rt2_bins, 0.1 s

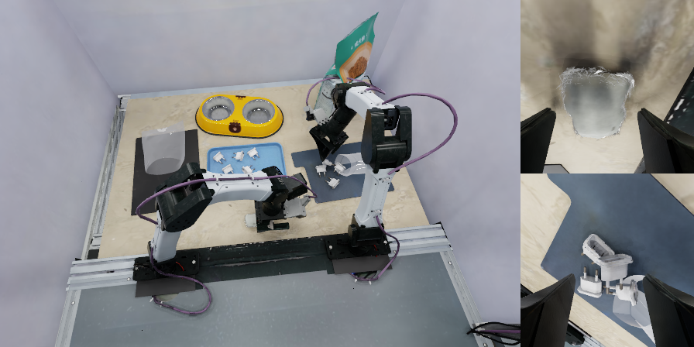R 325 -269 66, -11 36 -92, 60 -72 -36, 66. L 121 -4 20, 0 1 -100, -100 1 0, 76. Camera -190 12 889, 49 -3 -87, -10 -99 -2

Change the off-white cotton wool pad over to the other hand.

0 125 126 125 128 130 126 59 128 128 128 128 128 128 148
